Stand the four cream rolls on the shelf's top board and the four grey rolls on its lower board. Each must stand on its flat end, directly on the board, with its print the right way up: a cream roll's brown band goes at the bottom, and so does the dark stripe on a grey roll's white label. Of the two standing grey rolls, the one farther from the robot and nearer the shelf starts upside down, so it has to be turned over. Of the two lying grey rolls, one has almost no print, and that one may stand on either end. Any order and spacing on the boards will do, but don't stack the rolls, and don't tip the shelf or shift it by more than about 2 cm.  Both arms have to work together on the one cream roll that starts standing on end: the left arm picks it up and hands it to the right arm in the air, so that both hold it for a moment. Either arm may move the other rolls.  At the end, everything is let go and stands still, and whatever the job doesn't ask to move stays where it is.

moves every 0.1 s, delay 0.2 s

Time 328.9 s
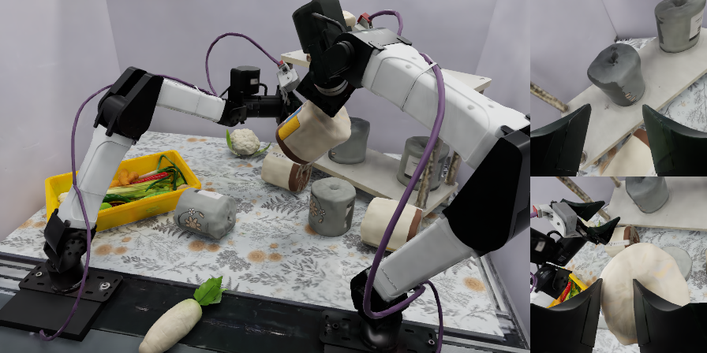C531 R528561421518541589579548462035 L531596481597507523519535408064

R536458456498486477490 L501506500
R533455459500486477490 L501506500
R529450471503487475490 L501506500
R525448482504488473490 L501505500
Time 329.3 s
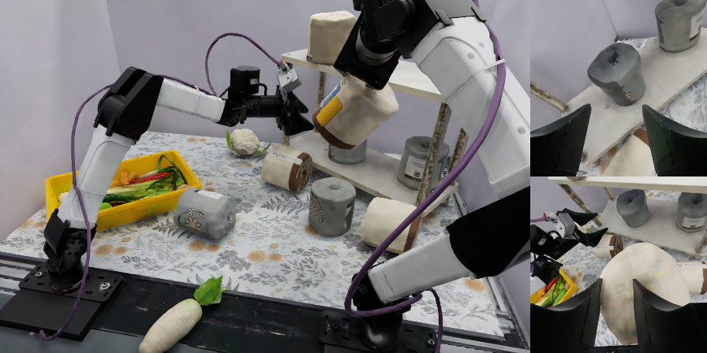C531 R542544408516537592589535470035 L531596481597507523519535408064

R520448504505489471490 L501505501
R515450526504489470490 L501504501
R515462551501490471490 L501504501
R515469567500490473490 L501503501
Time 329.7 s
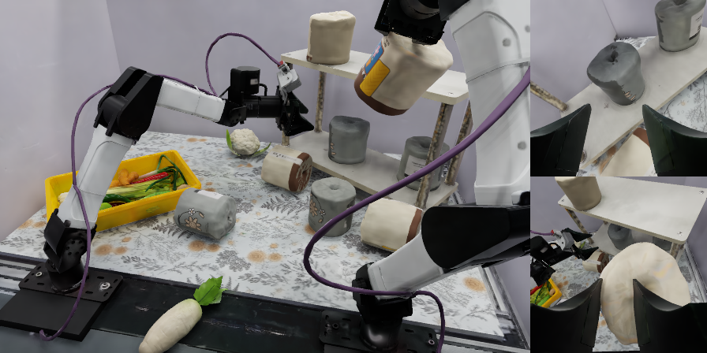C531 R552526399519524595595522476035 L531596481597508523519535408064

R518477574501490477490 L501503501
R520478574503490480490 L501503501
R525482571504491482490 L501503501
R527481565507492484490 L501502501
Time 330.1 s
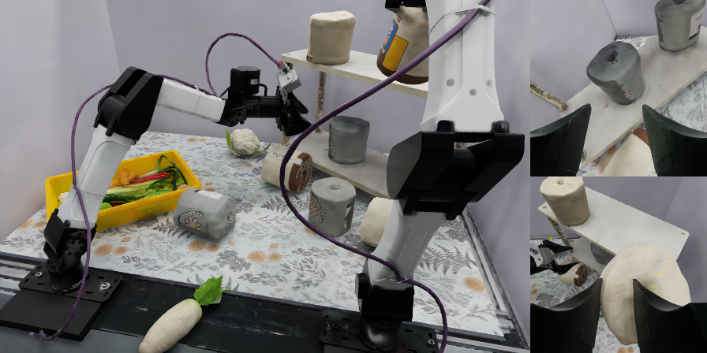C531 R561519420522525594598497478035 L531596481597508523519535408064

R529486563507492485490 L501503501
R530492564506493487490 L501502501
R528498561506493488490 L501502501
R525501557505494490490 L501502501
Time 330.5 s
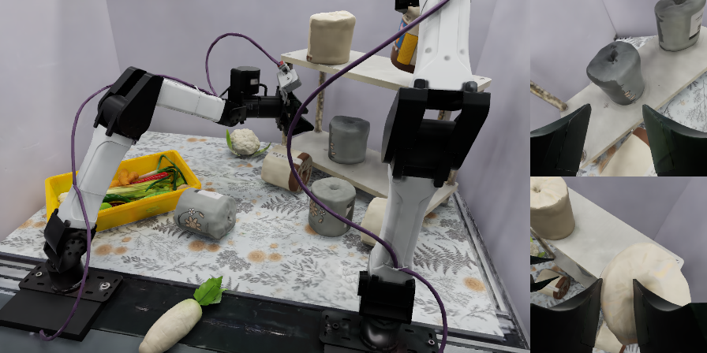C531 R571522440522527594597486482035 L531596481597508523519535408064

R517499543506494491490 L501502501
R511496533507495492490
R506490522508496493490
R503488515508496494490 L500497500
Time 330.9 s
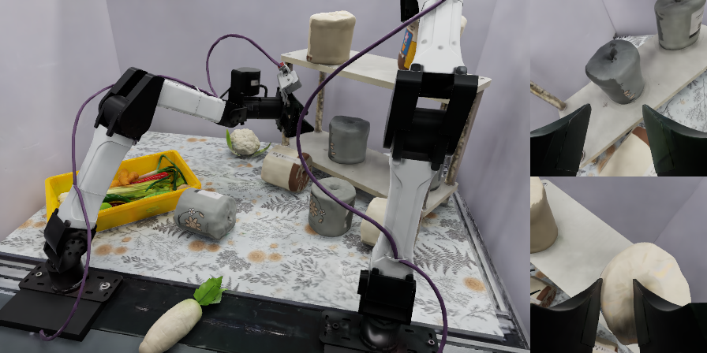C531 R579529457520529594597482485035 L531598481597509523519534408064

R503491513507497495490 L500497500
R503497513506497496490 L500497500
R503500513505497496490 L500497500
R502499511505498496490 L500497500
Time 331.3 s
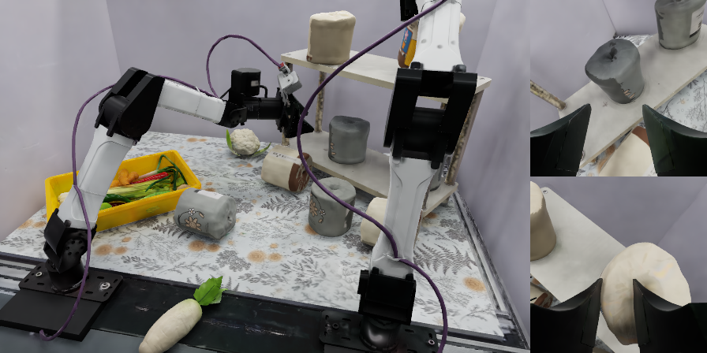C531 R580528460519526595597480486035 L531598481597509523519534408064

R501493508506498495490 L500497500
R500493507506498496490 L500497500
R499493505505498496490 L500497500
R498493502505498496490 L500497500
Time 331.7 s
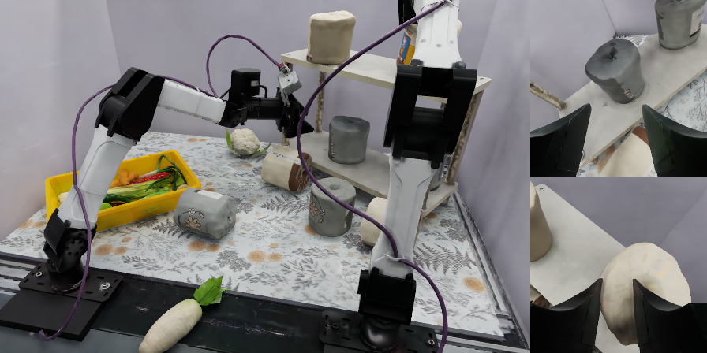C531 R581532464519526595597480486035 L531598481597509523519534408064

R498493500504498497490 L500497500
R498493500504498497490 L500497500
R498493499503498497490 L500497500
R498493499503498497490 L500498500
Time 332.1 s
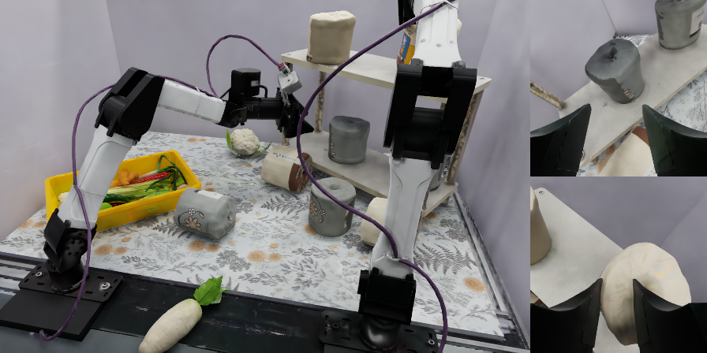C531 R581532465519524595597480486035 L531598481597509523519534408064

R498493499503498497490 L500498500
R499494498502498497490 L500498500
R498494498502498498490 L500498500
R499494499 L500498500
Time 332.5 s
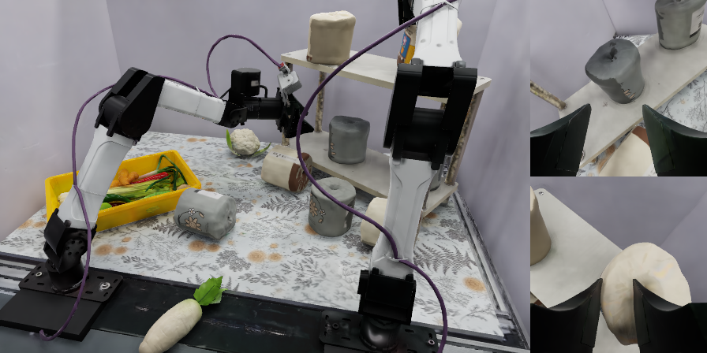C531 R581532465519523595597479486035 L531598481597509523519534408064

R499494499 L500498500
R499494498
R500495498
R500495498
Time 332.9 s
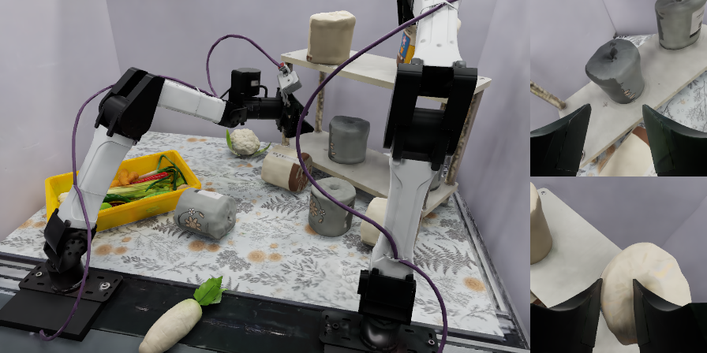C531 R581531465517523596597478488035 L531598481597509523519534408064

R500496499
hold
hold
hold
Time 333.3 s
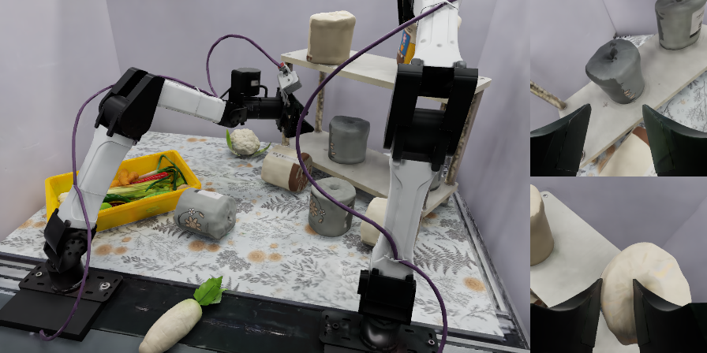C531 R580530465517521596597477488035 L531598481597509523519534408064

R501500500500501500529 L501499494497498501510
R501499500500501500529 L503500489493497502510
R501499500500501500527 L505504479487495505507
R500502499 L507506467482494508500
R500504499 L509507454477493510500
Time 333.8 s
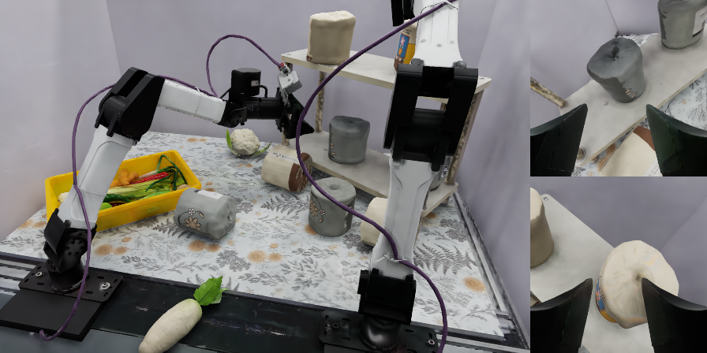C531 R581529465517519597597477487061 L531598482596510526521533408074

R500506499497500501500 L508506447475491511500
R500503499499500501500 L503507445474490511500
R500502499500500501500 L498512446473489512500
R500499498502500501500 L494518447472488513500
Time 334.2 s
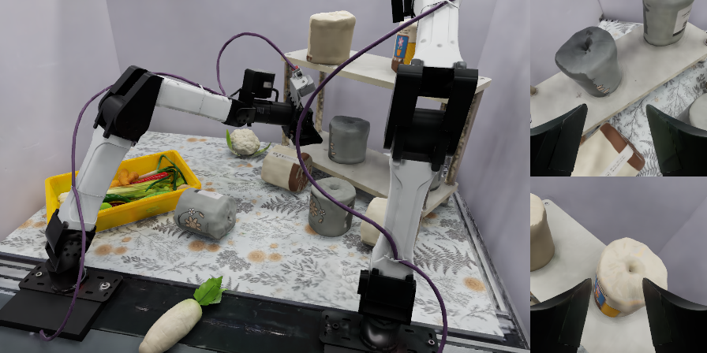C531 R580527465517517597596477487062 L536602469593523527524517404074

R500496497504500501500 L491523447471488514500
R500493495505500501500 L488527449472488514500
R500493495506500501500 L487527452474488513500
R501494491504500502500 L486526463479490510500
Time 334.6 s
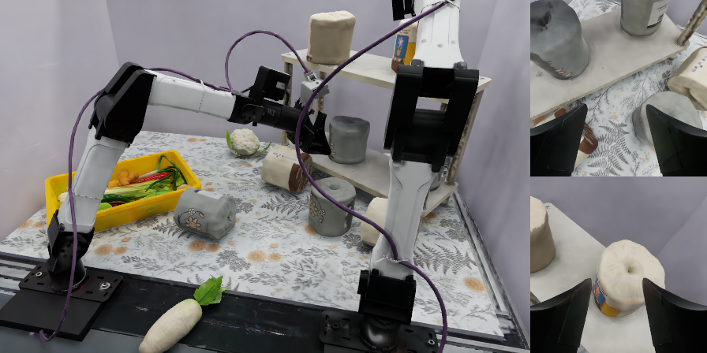C531 R580525464517515597596476486062 L538605454588539528531498405074

R501495486 L485526473484492508500
R501496479 L486519483490494505500
R499498474499500503500 L489511490493496503500
R497503466497499503500 L492502492496498502500
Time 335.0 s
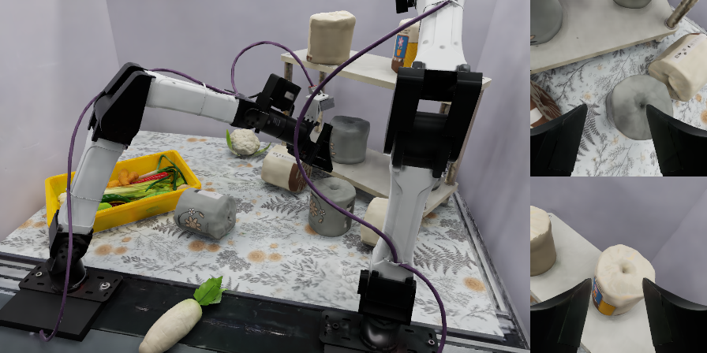C531 R580520459518509598596475484062 L537612444582551526539484409074

R496509461496499504500 L494497492
R497517466495499504500 L494497492
R498521474494499505500 L495496493
R499524491493498505500 L495496493
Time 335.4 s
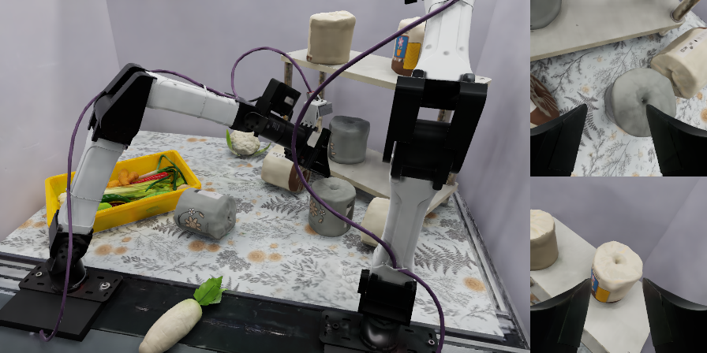C531 R580514447519504598595475482062 L535615443580553526541482411074

R501527503492498505500 L496499494
R503529511491498505500 L498502496
R503530512491499505500 L499505498
R504528512492499505500 L500505500
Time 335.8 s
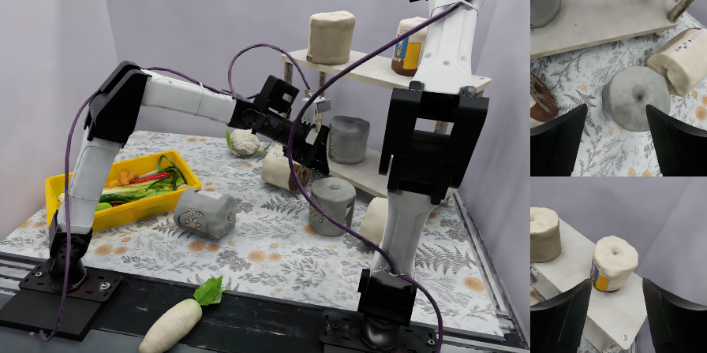C531 R579512440519503598595475482062 L534612442581553526541481411074

R505527512493500505500 L500504501
R504524511493500505500 L500503501
R503517508495500504500 L500503501
R502509505498500503500 L500503501
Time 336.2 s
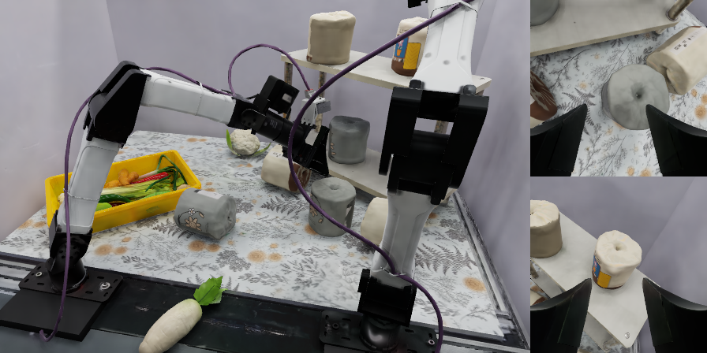C531 R579516441518507598596476484062 L534613441580554526542481411074

L500503501
R499497498 L500503501
R499494497 L500503501
R499493497 L500503501
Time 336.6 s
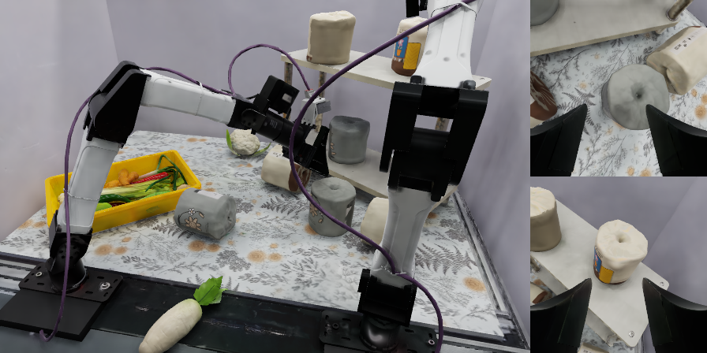C531 R580521443518513598597479485062 L534613441580554526542481411074

R499493497 L500503500
R499493497 L500503501
R499494498 L500502501
R499494498 L501502501
R499494498
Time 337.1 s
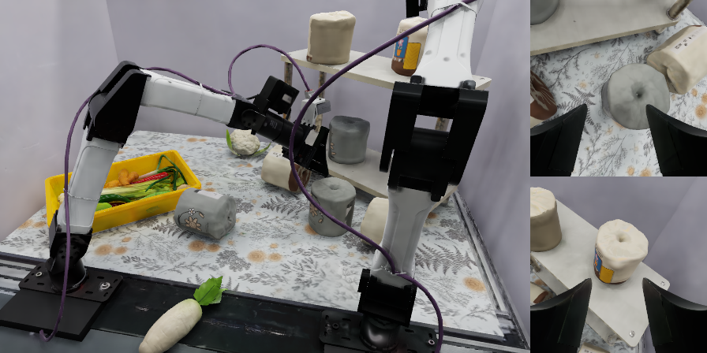C531 R580521443518513598597479485062 L534613441580554526542481411074

R499497499
hold
hold
hold
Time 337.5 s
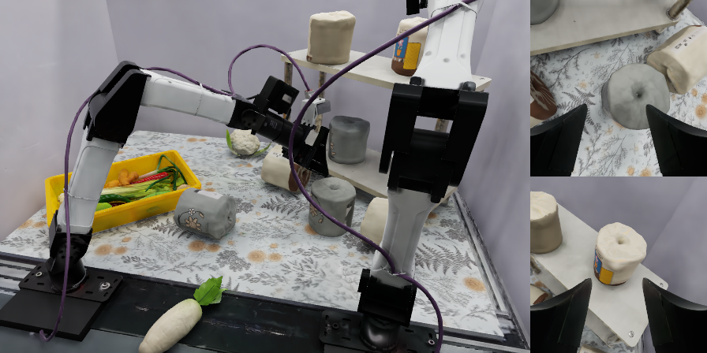C531 R579519442518510598596479485062 L534613441580554526542481411074

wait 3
L508506501
L515511502499500500500
L517514502
L517510502499500499500
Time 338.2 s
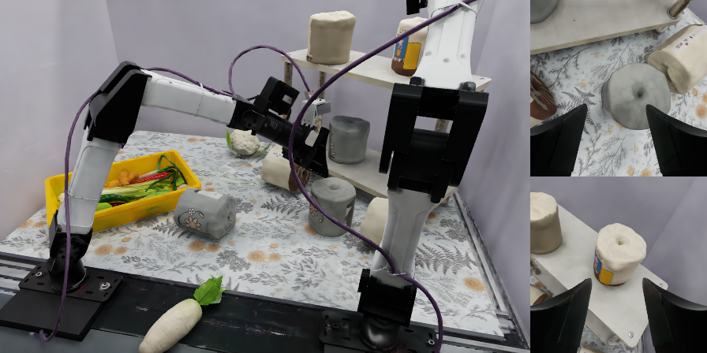C531 R579519442518510598596479485062 L534613441580554526542481411074

L513505499
L512499500501500496500
L512499500501499496500
L512501501501499496500
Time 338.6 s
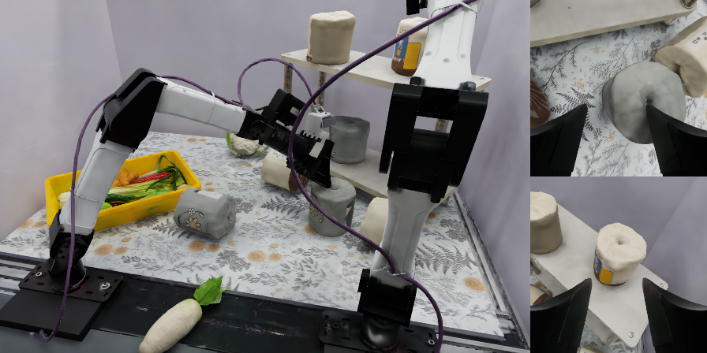C531 R579519442518510598596479485062 L537622442578558524542481411074

L513503501
L514503502
L513504502
L511505502
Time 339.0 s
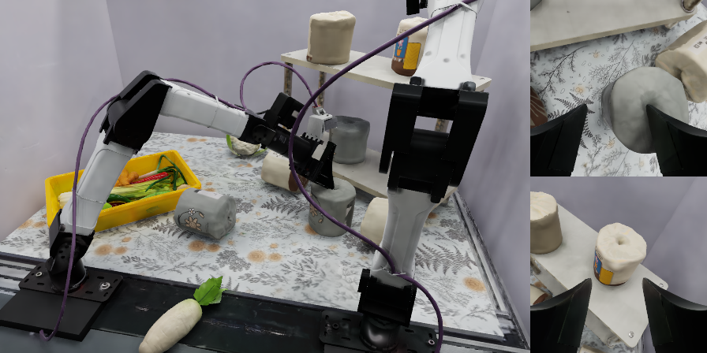C531 R579519442518510598596479485062 L539624443579556525542480411074

L508507501
L506508500
L505507499500500500460
L504506498500500501460
